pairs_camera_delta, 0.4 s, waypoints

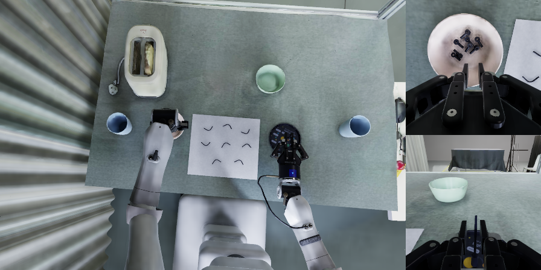R 320 5 1000, 8 -94 32, 100 8 -2, 19. L -115 -23 998, 1 15 99, 100 0 -1, 18. Camera 1049, 0 -15 -99

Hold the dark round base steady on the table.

R: position x=-1 y=+0 z=+0 rotation rx=+0.2 ry=-0.3 rz=-0.2 grip=-19 | L: position x=+0 y=+0 z=+0 rotation rx=+0.0 ry=-0.1 rz=+0.0 grip=-1
